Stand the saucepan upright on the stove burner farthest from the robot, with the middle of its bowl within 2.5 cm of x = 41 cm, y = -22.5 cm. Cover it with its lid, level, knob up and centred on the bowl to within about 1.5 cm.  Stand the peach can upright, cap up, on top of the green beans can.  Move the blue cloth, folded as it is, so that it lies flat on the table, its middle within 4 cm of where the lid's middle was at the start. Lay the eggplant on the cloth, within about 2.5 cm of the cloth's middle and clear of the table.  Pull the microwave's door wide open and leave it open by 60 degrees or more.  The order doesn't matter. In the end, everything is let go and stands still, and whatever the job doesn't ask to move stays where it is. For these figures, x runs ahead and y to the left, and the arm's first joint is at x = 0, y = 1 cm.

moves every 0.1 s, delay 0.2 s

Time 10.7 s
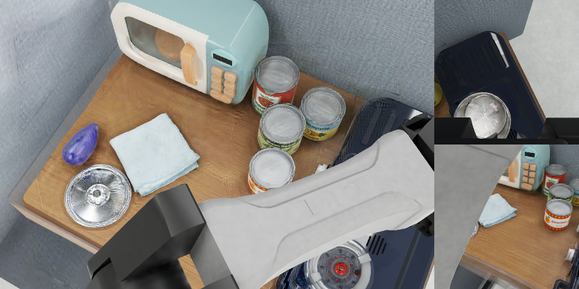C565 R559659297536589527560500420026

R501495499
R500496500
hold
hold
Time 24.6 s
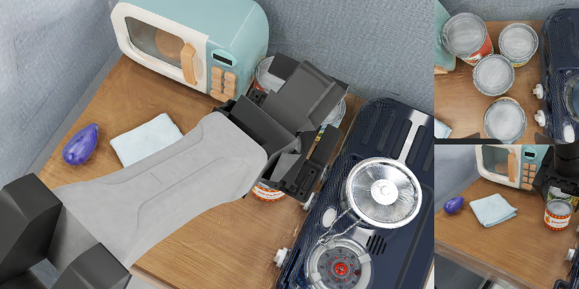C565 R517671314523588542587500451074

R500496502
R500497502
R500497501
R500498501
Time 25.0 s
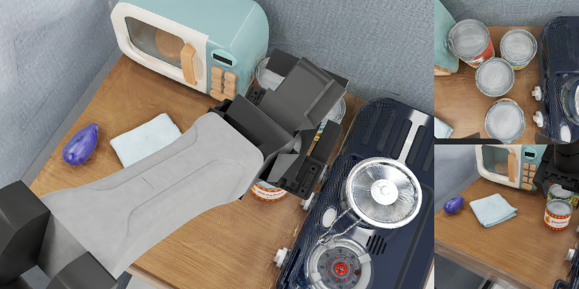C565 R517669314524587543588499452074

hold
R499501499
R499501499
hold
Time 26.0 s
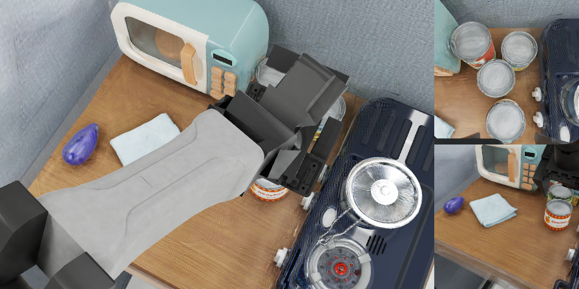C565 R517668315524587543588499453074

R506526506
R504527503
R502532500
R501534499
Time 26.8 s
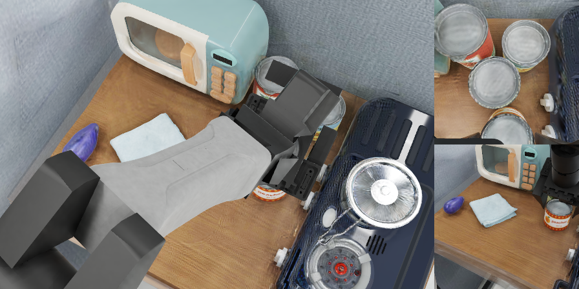C565 R518680317523587543589500454074

R500510499
R499511498
R498510497
R498508497
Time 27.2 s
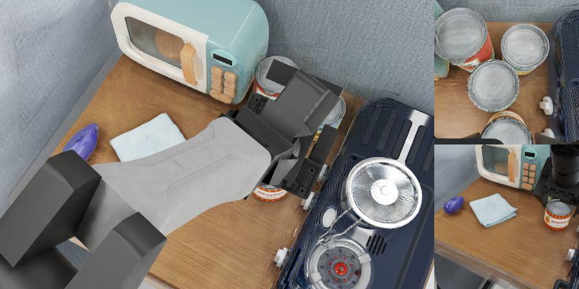C565 R519680318524586544589499454074

R500504498
hold
hold
hold
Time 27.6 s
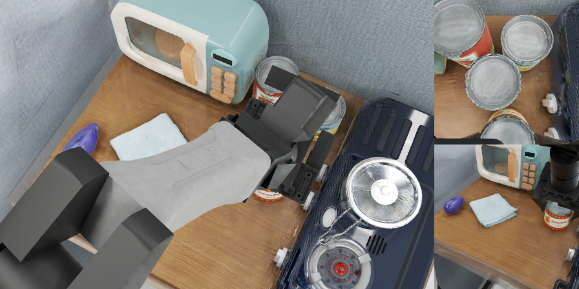C565 R518682317523587543588500453074

hold
R500500499500500500493
R500500500500500500493
R500500500500500500485
R500500500500500500485
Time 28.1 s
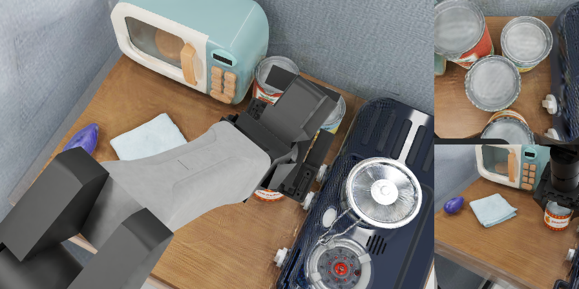C565 R518682318523587544588500453067

R500500499500500500485
R500500499500500500485
R500500500500500500493
R500500500500500500493
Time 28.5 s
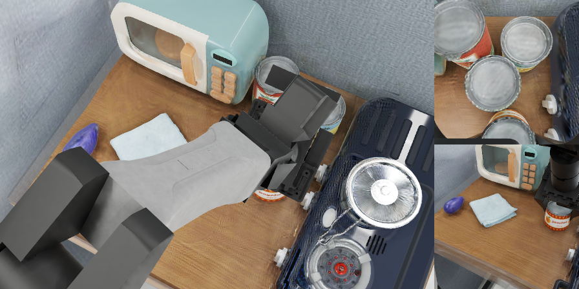C565 R518682318523587544588500453062

R499488497500500500493
R498475495
R498458495
R499440498
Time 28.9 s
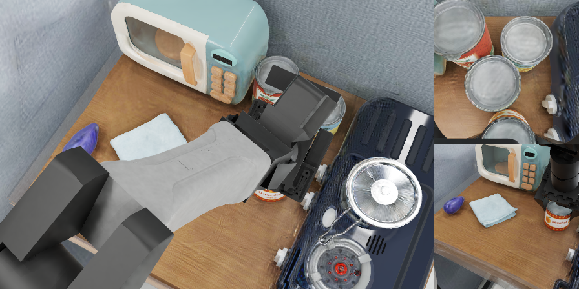C565 R518682317523587544588500453062

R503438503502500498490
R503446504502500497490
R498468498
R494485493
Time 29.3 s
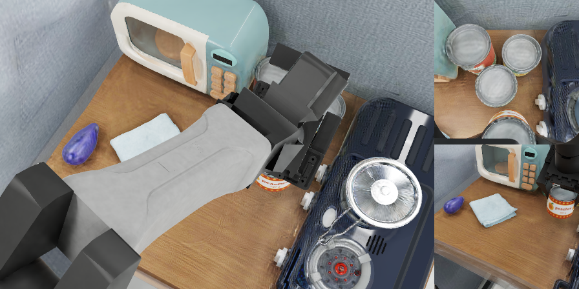C565 R519669319524586545588500453062

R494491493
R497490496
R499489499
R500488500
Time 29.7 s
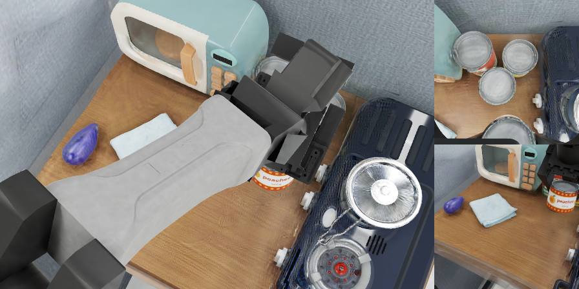C565 R518666318523587543588500453062

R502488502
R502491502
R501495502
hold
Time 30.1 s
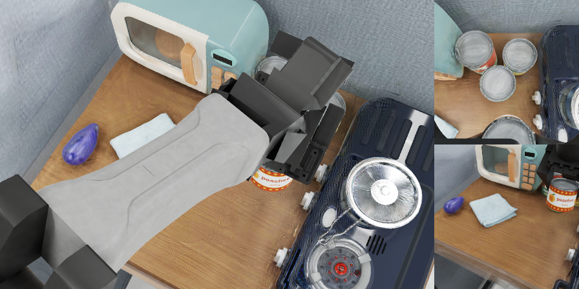C565 R518664317523587543588500453062

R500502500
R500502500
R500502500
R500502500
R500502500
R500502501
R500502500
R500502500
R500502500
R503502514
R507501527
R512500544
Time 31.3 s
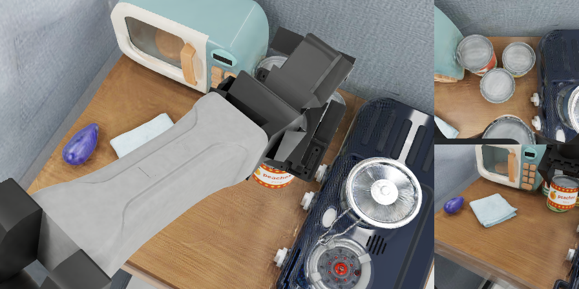C565 R518663318524587544588499453062

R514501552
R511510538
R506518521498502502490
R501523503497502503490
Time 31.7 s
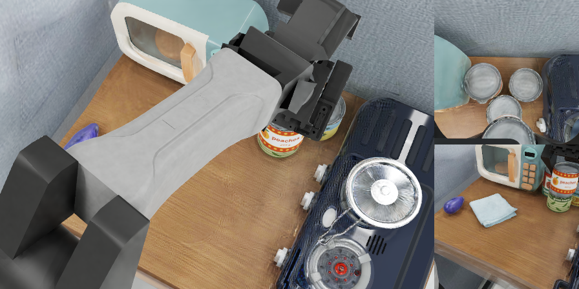C565 R522661333525585546589499455062

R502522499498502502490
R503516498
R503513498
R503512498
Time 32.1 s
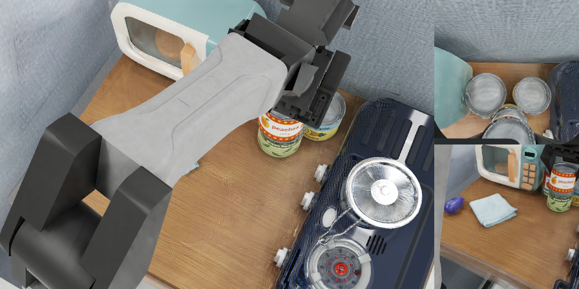C565 R522665336523586545589499455062

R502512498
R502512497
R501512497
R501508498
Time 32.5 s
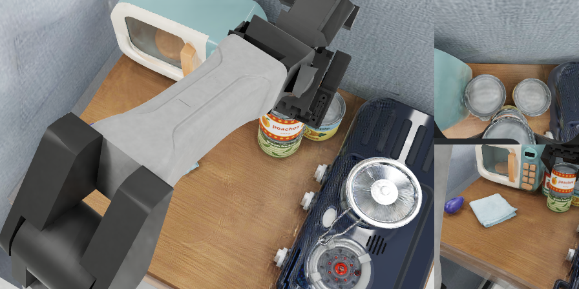C565 R522666336524586545589499454062

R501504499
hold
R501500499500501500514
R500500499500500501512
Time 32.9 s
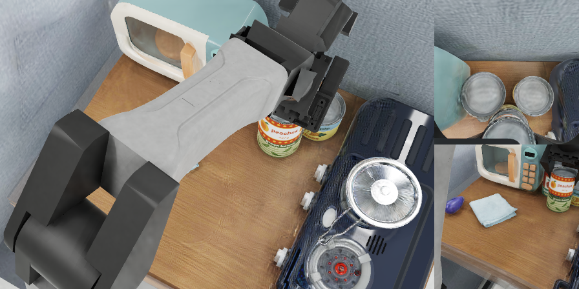C565 R522668336523587544589499454062

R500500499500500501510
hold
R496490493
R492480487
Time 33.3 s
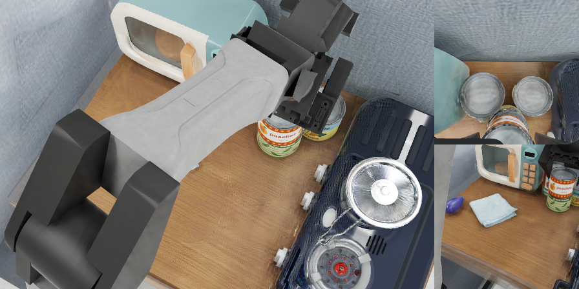C565 R523668336524587544589499453074

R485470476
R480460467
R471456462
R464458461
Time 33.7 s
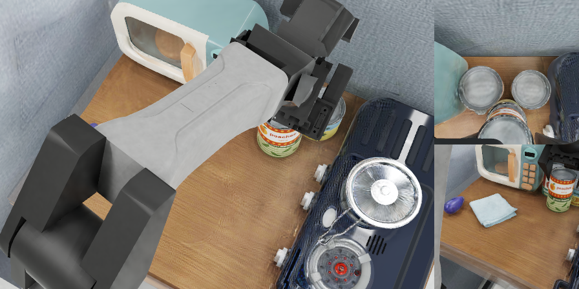C565 R521666332523587543588500452074

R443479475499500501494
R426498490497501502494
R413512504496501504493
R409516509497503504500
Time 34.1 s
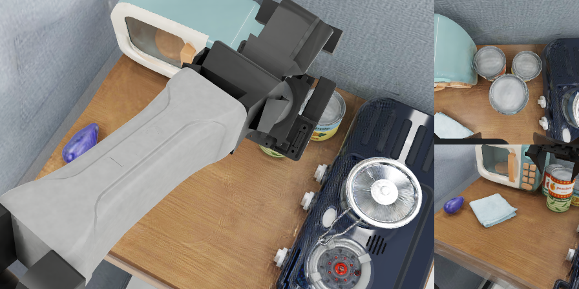C565 R511656322525586544587499451068

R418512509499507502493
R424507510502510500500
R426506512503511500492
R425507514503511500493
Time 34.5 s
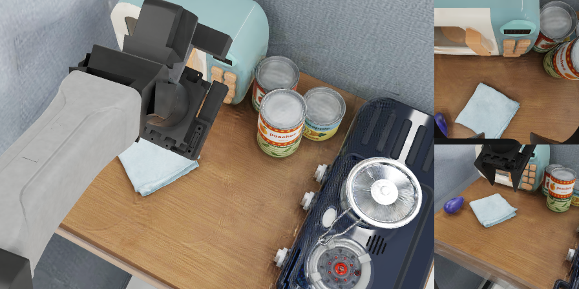C565 R480665323519591536589499455061

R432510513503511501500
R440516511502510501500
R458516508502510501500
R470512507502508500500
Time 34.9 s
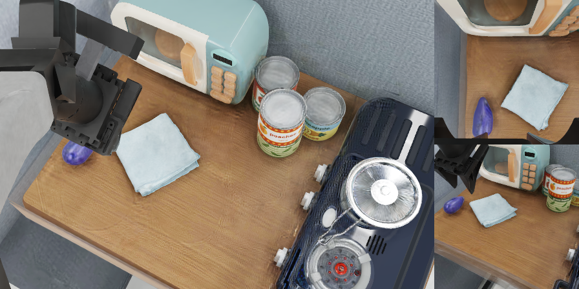C565 R454669325520591535588499453053

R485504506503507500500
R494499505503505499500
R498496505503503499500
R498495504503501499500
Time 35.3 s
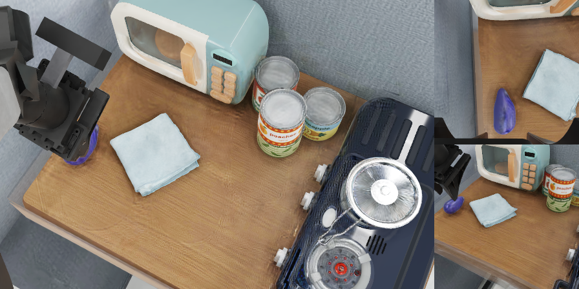C565 R445674326522592533585499447053

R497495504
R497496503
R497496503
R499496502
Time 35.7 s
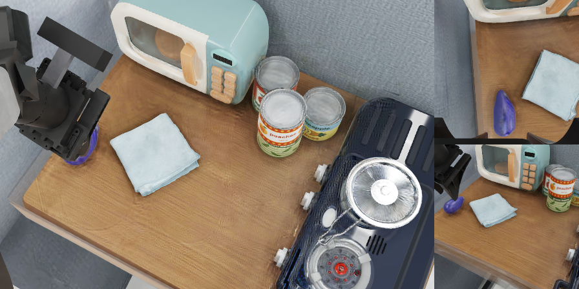C565 R445674327523591534583499445053

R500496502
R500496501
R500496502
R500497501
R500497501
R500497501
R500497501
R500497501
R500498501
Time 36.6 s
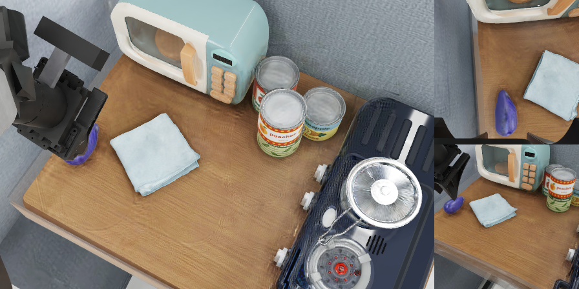C565 R445674327524591534584499445053

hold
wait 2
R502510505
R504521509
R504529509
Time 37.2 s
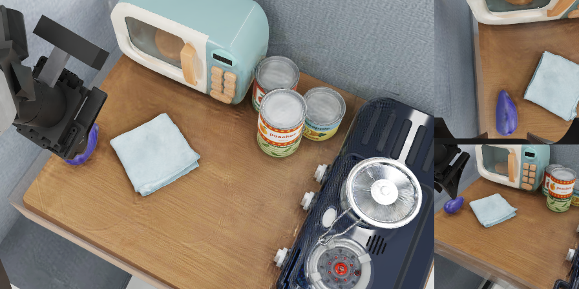C565 R445673327523591535584500445053

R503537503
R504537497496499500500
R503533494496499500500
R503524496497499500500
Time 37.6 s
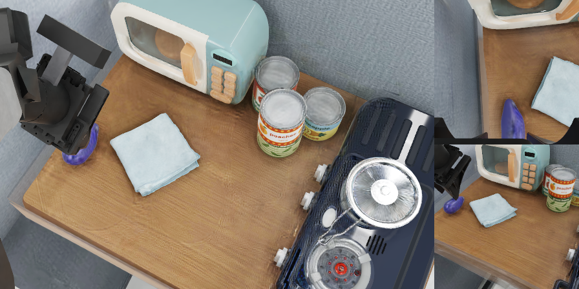C565 R444678331523590538584502445053

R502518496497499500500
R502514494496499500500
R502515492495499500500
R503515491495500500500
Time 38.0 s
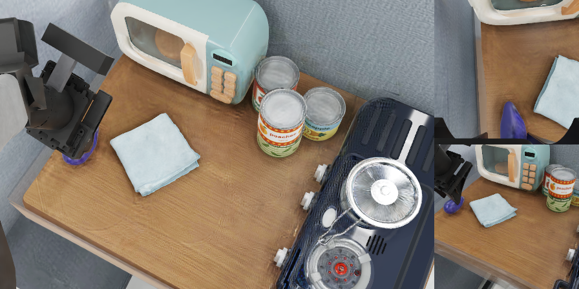C565 R445681331523589539584502446053

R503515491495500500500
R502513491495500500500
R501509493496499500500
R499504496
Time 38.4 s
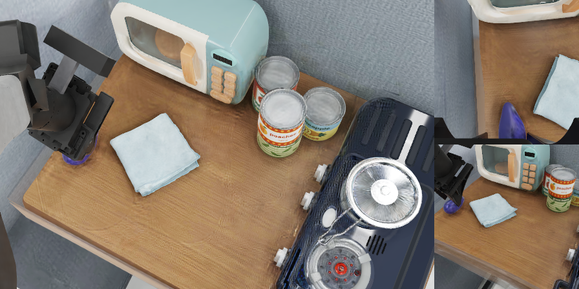C565 R445683331523590537584501446053

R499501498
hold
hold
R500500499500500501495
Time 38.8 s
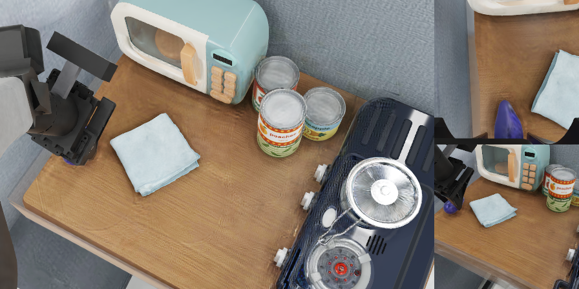C565 R445685330523591535584499446053

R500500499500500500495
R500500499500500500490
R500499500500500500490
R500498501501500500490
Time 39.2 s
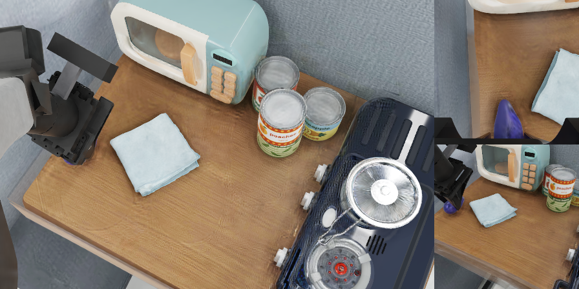C565 R445685329523591535584499446045

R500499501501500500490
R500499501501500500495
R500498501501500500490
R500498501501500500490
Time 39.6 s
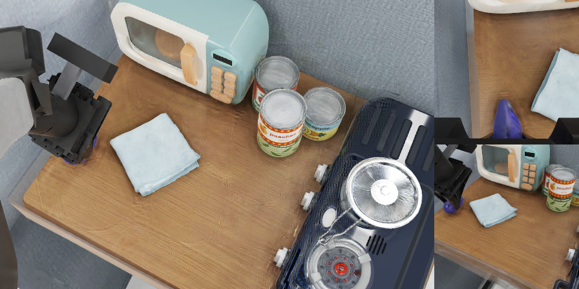C565 R445685329523591535584499446036

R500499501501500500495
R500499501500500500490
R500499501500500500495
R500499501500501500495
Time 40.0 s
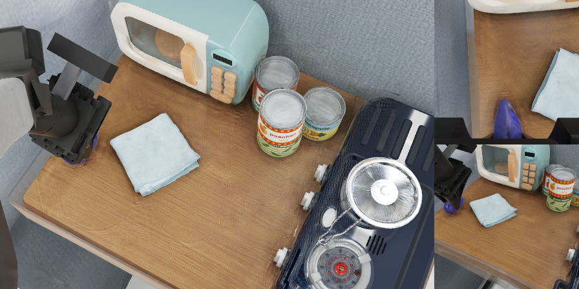C565 R445685329523591535585499447034

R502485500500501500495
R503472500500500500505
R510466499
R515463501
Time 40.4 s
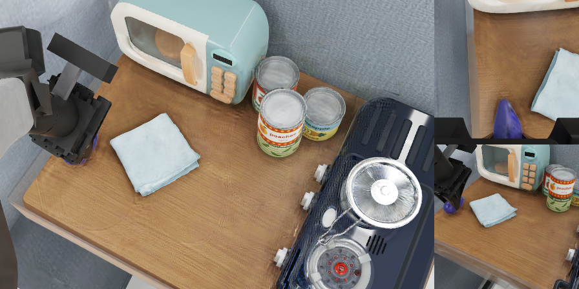C565 R445685329523591534584499447034

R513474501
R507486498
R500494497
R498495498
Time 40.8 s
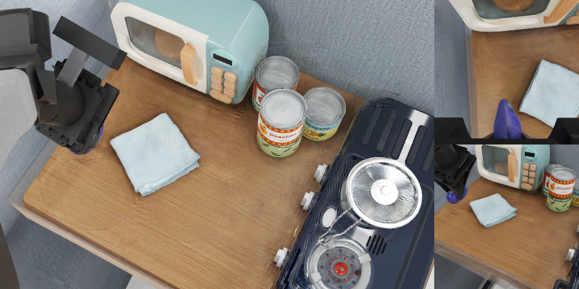C565 R450676329523590536584500445034

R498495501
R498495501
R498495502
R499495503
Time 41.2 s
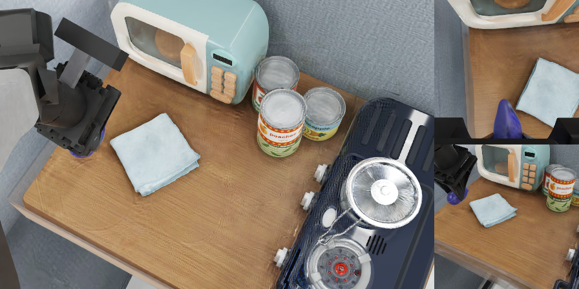C565 R450676328523591534584499446034

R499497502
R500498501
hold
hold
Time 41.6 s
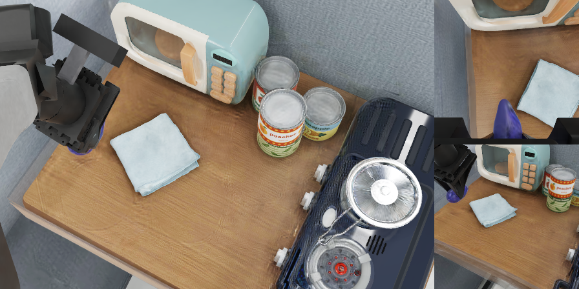C565 R450675329523591535584499446034

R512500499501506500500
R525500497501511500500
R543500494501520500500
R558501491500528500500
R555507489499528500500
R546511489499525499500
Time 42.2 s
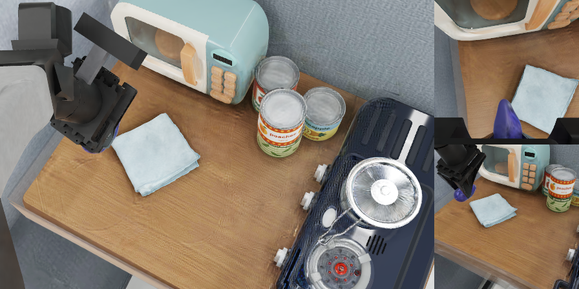C565 R458674329526591533578501437034

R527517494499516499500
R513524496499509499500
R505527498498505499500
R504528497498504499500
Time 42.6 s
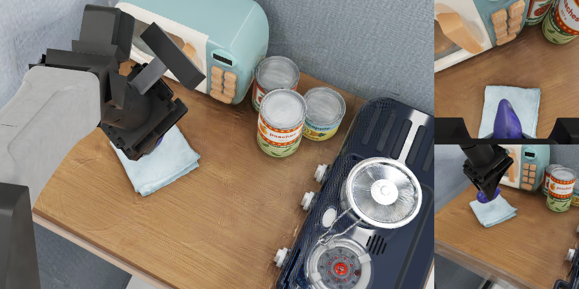C565 R471675327532591527562502422034

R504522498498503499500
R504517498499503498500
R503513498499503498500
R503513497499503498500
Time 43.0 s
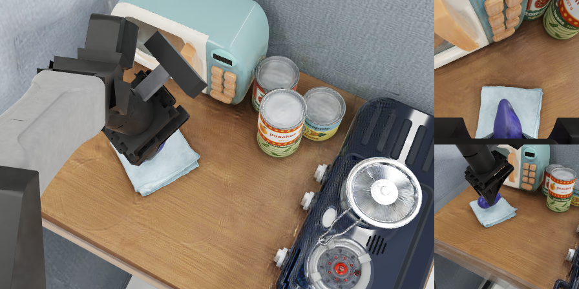C565 R471679327532591526561501421034

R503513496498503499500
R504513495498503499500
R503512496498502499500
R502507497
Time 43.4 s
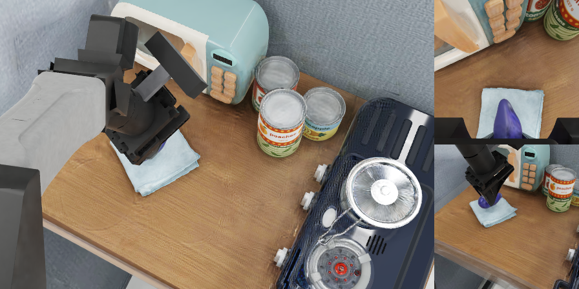C565 R472680327533591527561501420034

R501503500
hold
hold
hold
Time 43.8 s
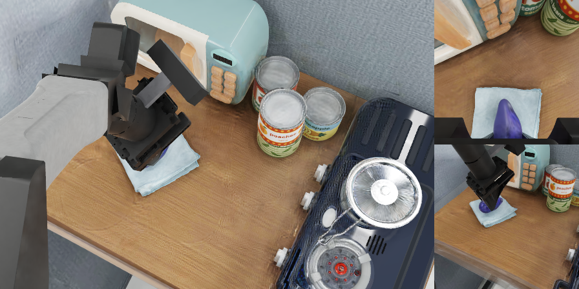C565 R472682326534591525560500420034

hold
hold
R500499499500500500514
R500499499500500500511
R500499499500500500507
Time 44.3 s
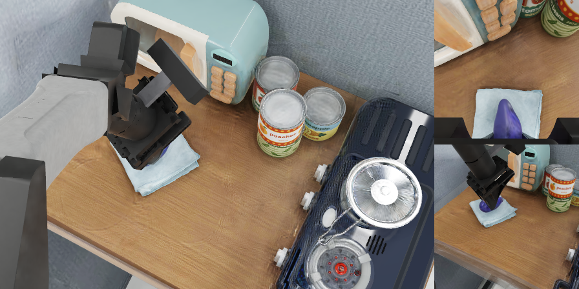C565 R472682327534591525559500420035

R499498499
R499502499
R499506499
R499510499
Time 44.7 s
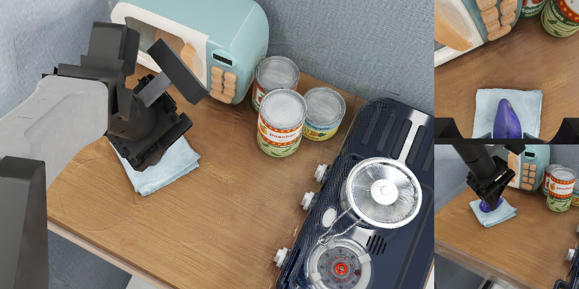C565 R472682327534591525559500420043

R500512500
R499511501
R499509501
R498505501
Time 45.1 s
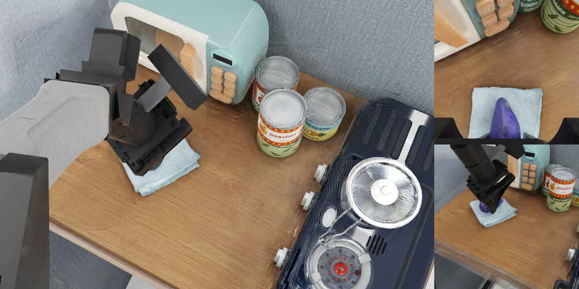C565 R472685326534591524559499419043

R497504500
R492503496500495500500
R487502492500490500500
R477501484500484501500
